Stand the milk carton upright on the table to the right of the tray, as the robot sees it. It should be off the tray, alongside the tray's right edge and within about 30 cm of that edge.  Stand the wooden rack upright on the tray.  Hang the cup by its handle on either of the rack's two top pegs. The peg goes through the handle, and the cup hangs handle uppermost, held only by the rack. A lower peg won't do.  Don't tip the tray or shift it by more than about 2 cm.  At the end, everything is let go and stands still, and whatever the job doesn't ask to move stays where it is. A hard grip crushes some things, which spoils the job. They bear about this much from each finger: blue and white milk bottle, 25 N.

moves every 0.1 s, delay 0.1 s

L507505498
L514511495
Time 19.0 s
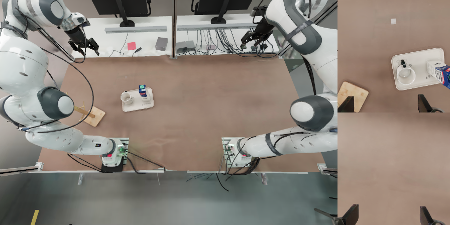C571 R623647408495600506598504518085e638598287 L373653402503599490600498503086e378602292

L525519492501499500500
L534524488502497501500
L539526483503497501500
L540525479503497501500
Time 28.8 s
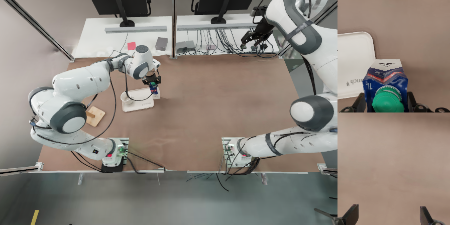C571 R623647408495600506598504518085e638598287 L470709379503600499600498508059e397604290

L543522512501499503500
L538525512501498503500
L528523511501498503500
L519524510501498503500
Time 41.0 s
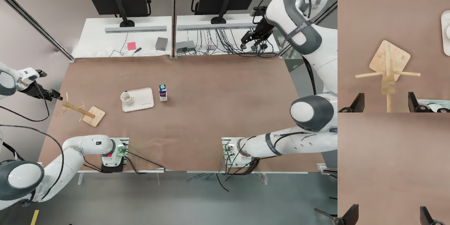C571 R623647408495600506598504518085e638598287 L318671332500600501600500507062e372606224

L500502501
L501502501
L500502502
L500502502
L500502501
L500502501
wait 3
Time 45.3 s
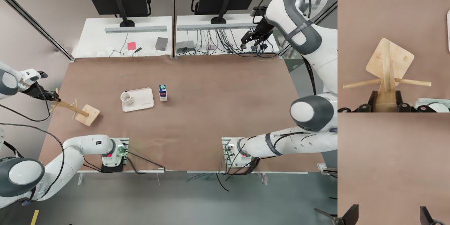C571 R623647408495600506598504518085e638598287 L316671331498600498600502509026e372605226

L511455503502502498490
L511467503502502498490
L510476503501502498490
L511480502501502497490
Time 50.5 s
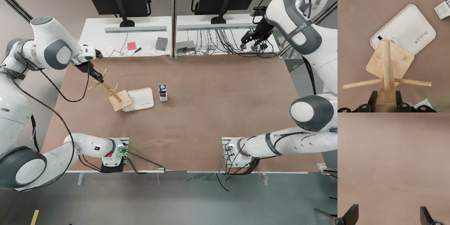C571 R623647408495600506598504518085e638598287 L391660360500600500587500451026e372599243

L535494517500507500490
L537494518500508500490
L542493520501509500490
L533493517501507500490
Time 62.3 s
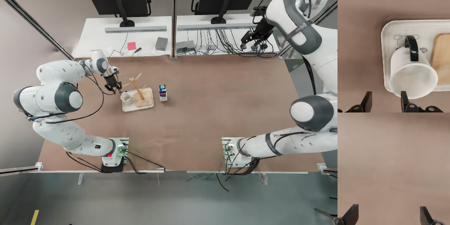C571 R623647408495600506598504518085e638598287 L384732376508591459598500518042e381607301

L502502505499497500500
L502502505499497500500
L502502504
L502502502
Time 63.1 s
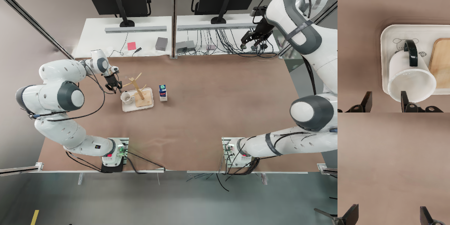C571 R623647408495600506598504518085e638598287 L385733377509590458598500521042e382608303

L500498498
L499499498
L499499498
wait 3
L502506497
L504514495
L506525491
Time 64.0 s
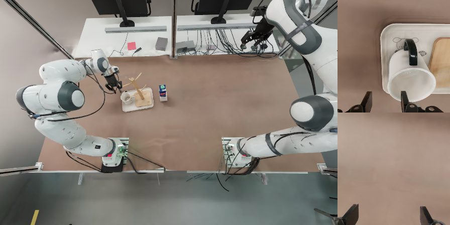C571 R623647408495600506598504518085e638598287 L385732377509590458598500521042e382608304

L507535489
L506539488
L506540487
L505535488
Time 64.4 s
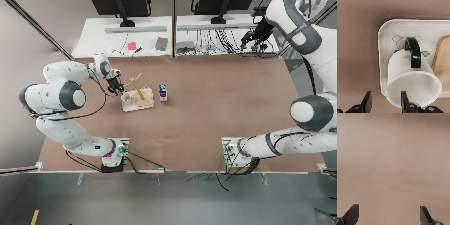C571 R623647408495600506598504518085e638598287 L386740373509590457598500521042e383609305

L504530490
L503520494
L502512498
L502507500502501499460
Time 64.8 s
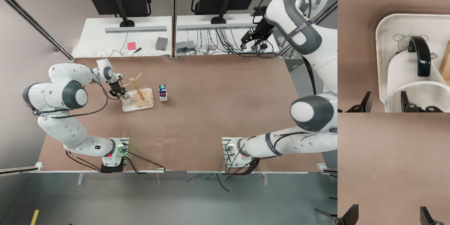C571 R623647408495600506598504518085e638598287 L387747370509590457598501522042e383610307

L502505501502501499460
L502505501502501499460
L502505501502502499475
L502504500502502499489
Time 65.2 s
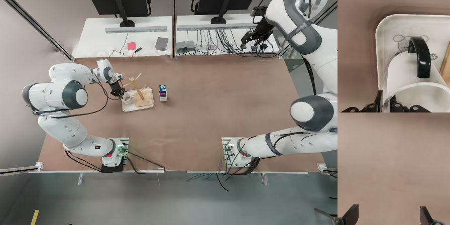C571 R623647408495600506598504518085e638598287 L387748370509590457598501522007e383610307

L501504500502501500493
L501504500502501500493
L501504500502501500493
L501504500
L501504500
L501504500
L501504500
L499495500
L498487500
L484472499
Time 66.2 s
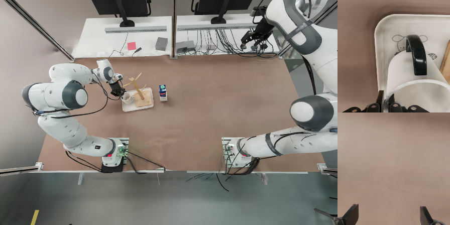C571 R623647408495600506598504518085e638598287 L387748370509590457598500522007e383610306

L470456498
L463452496
L461453494
L471464494
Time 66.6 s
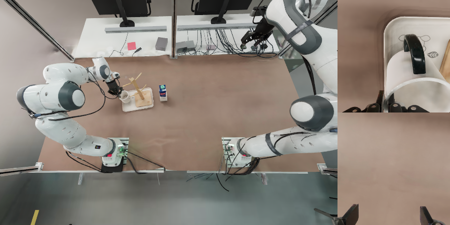C571 R623647408495600506598504518085e638598287 L381740371510591459597499523007e381608303

L482475494
L490484493499503501494
L493489493498503502494
L493489493498503502494
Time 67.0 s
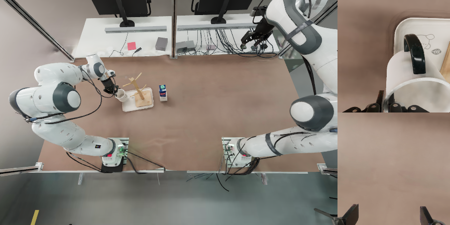C571 R623647408495600506598504518085e638598287 L378737371511591460597498523007e380606300

L493489494498503502494
L495489496
L497490499
L498492500
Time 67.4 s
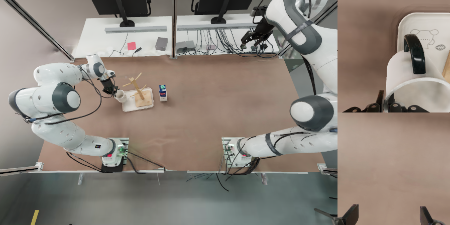C571 R623647408495600506598504518085e638598287 L377735369509590458598500520007e380606299

L499496501
hold
L499502501
L499503501
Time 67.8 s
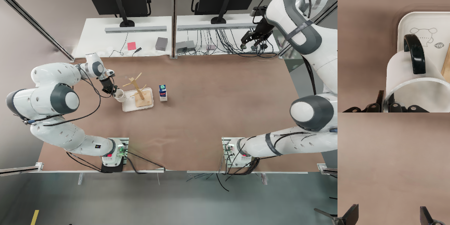C571 R623647408495600506598504518085e638598287 L376733369509590458598500520007e379605298

L499503501
L499503501
L500503501
L500503501
L500503501
L500503501
L500502501
L500502501
hold
L500500502
L500500502
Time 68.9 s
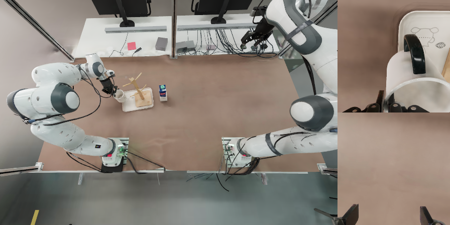C571 R623647408495600506598504518085e638598287 L376734369509590458598500520007e379605299

L500499502
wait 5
L501495498503499502494
L503490497505499503494
L505477492511498508494
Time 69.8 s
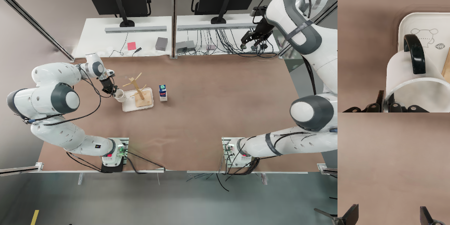C571 R623647408495600506598504518085e638598287 L376734370508591458598501521007e379605298

L509463486516498511494
L513451478521498513494
L516444471524499513494
L516443468525499513494
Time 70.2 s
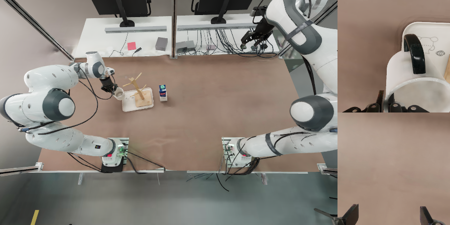C571 R623647408495600506598504518085e638598287 L377726371497595470597511523007e379601288

L515445466525499513494
L514449468525498513494
L514453470525498513494
L514457472525499513494
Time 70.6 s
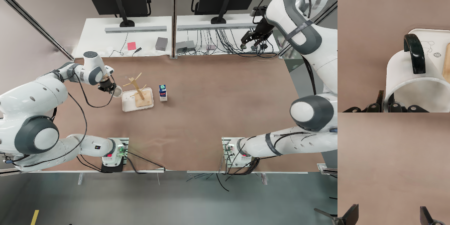C571 R623647408495600506598504518085e638598287 L380709365481598491594521528007e377597261

L513459473525499513494
L513461473525500513494
L513463473525500513494
L512467472525500513494
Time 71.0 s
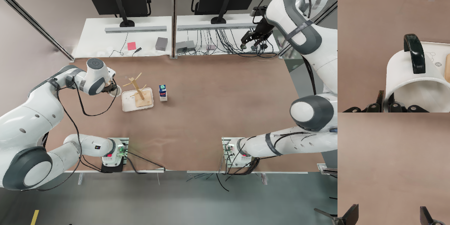C571 R623647408495600506598504518085e638598287 L385697359466593512589528535007e377600240

L512470471525500513494
L512476469525499514494
L512482466524499514494
L514493463524499515494
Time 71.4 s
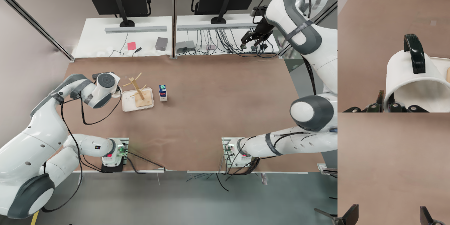C571 R623647408495600506598504518085e638598287 L391688351450580533583533544007e378607221

L515501462524500515494
L508503472519501510494
L509503480519501511494
L509502487519500510494
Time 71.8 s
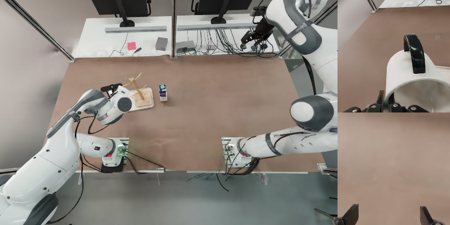C571 R623647408495600506598504518085e638598287 L397690343441567545578536551007e378613212

L508500492516500508494
L510499498514500508494e506502498
L509497504512500508494e511497505
L509498507511500507494
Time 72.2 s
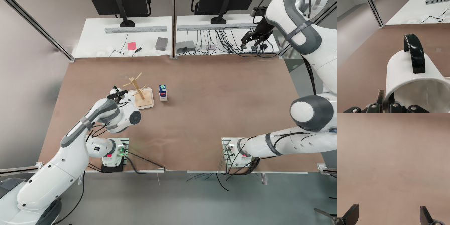C571 R623647408495600506598504518085e638598287 L401691340435553554575534556007e380616209

L510501508508499506494
L509501508506499504494
L509499509505499503494
L508498510505499503494
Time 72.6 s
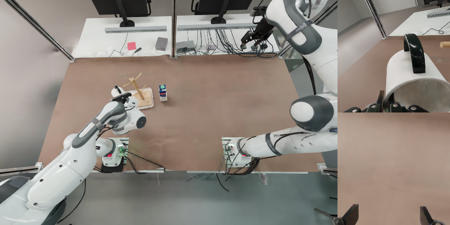C571 R623647408495600506598504518085e638598287 L403691341432544558573534560007e385615210

L507497510505499503494
L506497509504499503494
L504498507503499502494e506491513
L502498505e501493511
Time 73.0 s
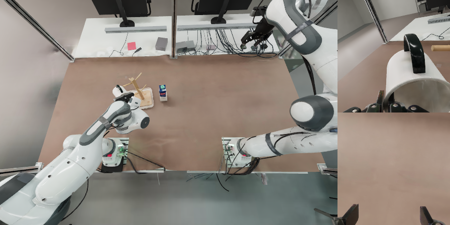C571 R623647408495600506598504518085e638598287 L406691343430539560572533561007e389614213

L500498503
L499498502
L498497502
L498497502
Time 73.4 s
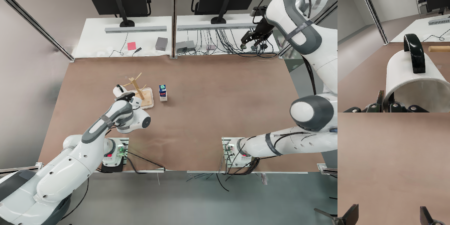C571 R623647408495600506598504518085e638598287 L406691343430538560571533562007e390612214

L499498501
hold
hold
hold
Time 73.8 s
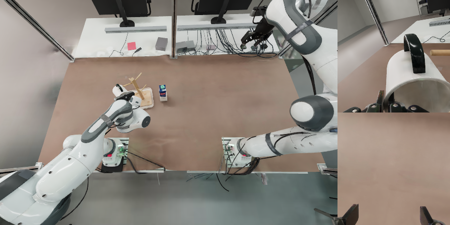C571 R623647408495600506598504518085e638598287 L406690344429538560571533563007e390612215

hold
hold
hold
hold
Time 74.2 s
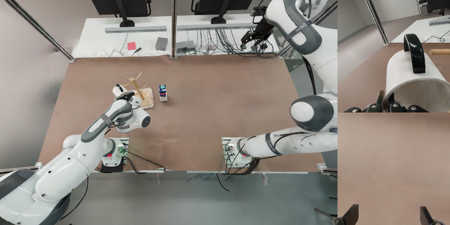C571 R623647408495600506598504518085e638598287 L406691344430538560571533562007e390612215

hold
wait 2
L503503503
L507506505
L514510510
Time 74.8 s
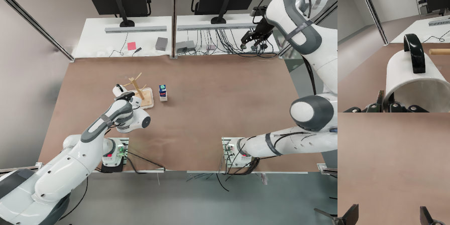C571 R623647408495600506598504518085e638598287 L406691344430538560571533562007e390611216

L519513515
L522514520
L522515521
L519514519
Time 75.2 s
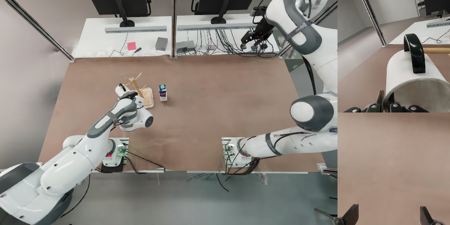C571 R623647408495600506598504518085e638598287 L411693347430537561571533562007e394609221

L516513516
L513511512
L511509510
L509508508
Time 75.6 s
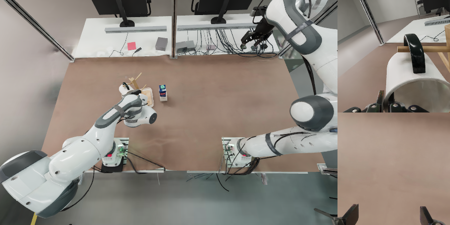C571 R623647408495600506598504518085e638598287 L415696351430538560571533562007e399606229

L507506507
L506507506
L505508505
L504508504
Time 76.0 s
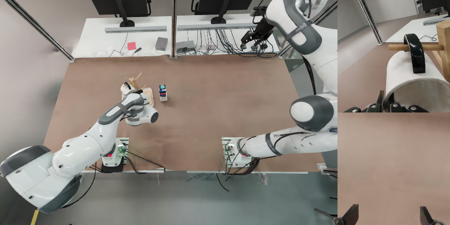C571 R623647408495600506598504518085e638598287 L417698353430538560571533562007e401605233

L503506503
L502504503
L501502502500500499528
L500501502500500500528
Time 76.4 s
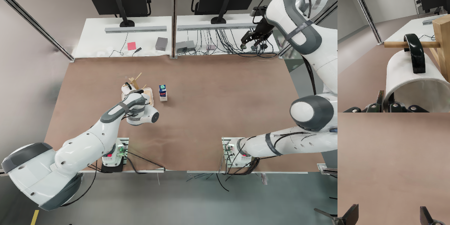C571 R623647408495600506598504518085e638598287 L418699353430538560571533562007e402605234

L500501502500500500528e501500502
L500503500499500500517
L499504499499500500505
L499505498
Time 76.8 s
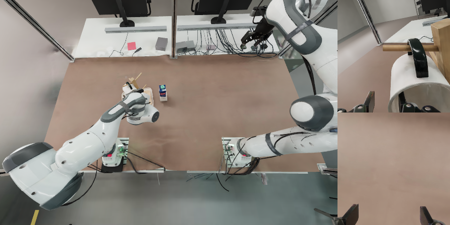C571 R623647408495600506598504518085e638598287 L418698354430538561571532562035e403605234

L499504498
L499504498
L499504498
L499504498
L499504498
L499503499
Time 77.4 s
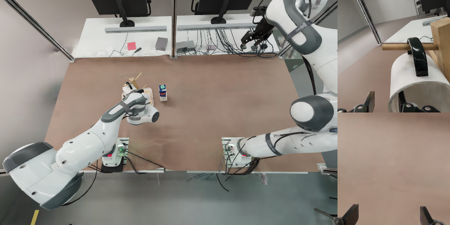C571 R623647408495600506598504518085e638598287 L418699354430538560571533562035e403605235

L500502499
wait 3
L506499494
L512497489
L522494478
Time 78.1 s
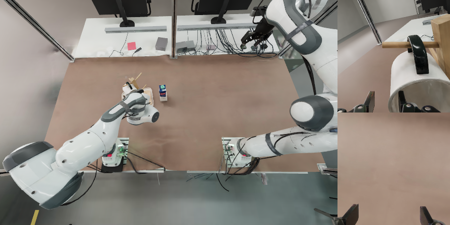C571 R623647408495600506598504518085e638598287 L418699353430538560571533562035e403605235

L530489470
L526488473
L530478470500499500540
L532469467500499500540
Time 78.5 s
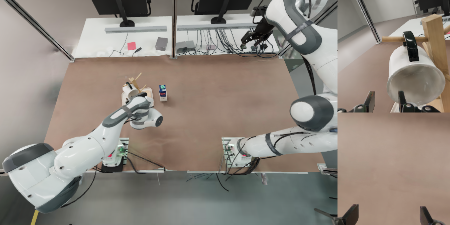C571 R623647408495600506598504518085e638598287 L426698346431539561572532561036e401605233

L529468470500499500540
L525469475500499501538
L514477484499499501527
L505485491499499501515
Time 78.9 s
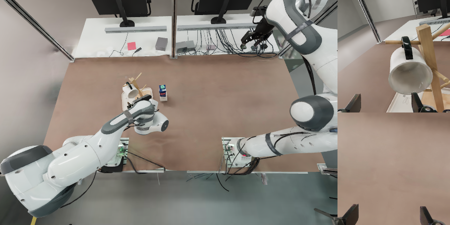C571 R623647408495600506598504518085e638598287 L434692339431539561572531562076e399605231

L500490494
L498491495
L498491496
L498491496
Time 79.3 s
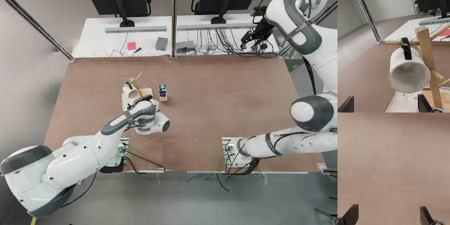C571 R623647408495600506598504518085e638598287 L435691338431540560572531562086e399605231

L499490497
L499491498
L499492499
L499495499
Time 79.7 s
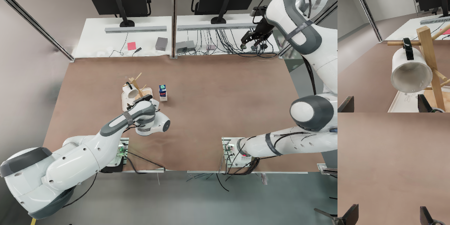C571 R623647408495600506598504518085e638598287 L435689337430540560572533562086e399606229

L499498500
hold
L499503500
L499504500
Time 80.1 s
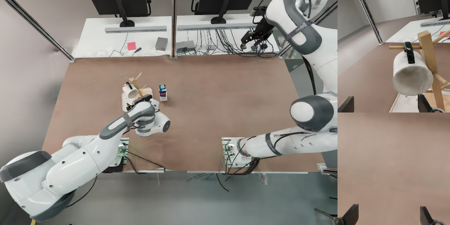C571 R623647408495600506598504518085e638598287 L435687337430539560571532562086e399607227

L499504500
L499504500
L499504500
L500503500
L501503500
L501503500
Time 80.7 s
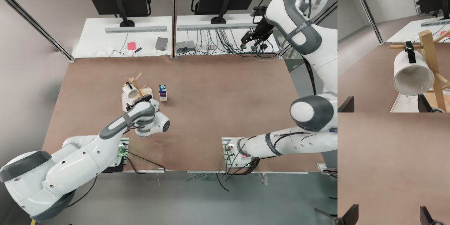C571 R623647408495600506598504518085e638598287 L434688337430539560571532562086e399607227

L501503500
L501503500
L501502500
L502502501
L501502501
L501502501
L501502501
L502502501
L501501500
L501500500
hold
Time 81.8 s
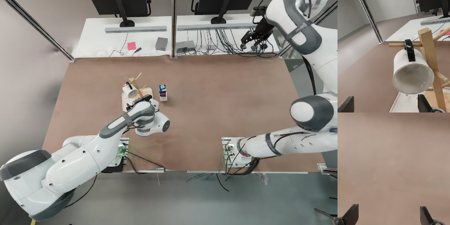C571 R623647408495600506598504518085e638598287 L434689337430539560571533562086e399606228

done
